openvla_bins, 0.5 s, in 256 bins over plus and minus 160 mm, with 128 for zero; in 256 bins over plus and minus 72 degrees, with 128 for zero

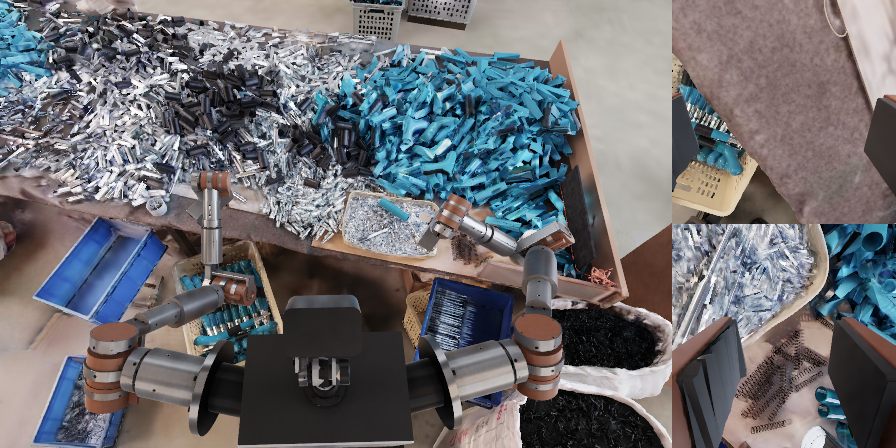R 312 0 1224, 19 -6 98, 54 -83 -15, 38. L -407 -35 1342, -9 30 95, 64 -71 28, 72. Camera 1222, 0 -51 -86

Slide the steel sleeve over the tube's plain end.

29 129 138 154 140 96 135 169 70 166 125 118 121 255
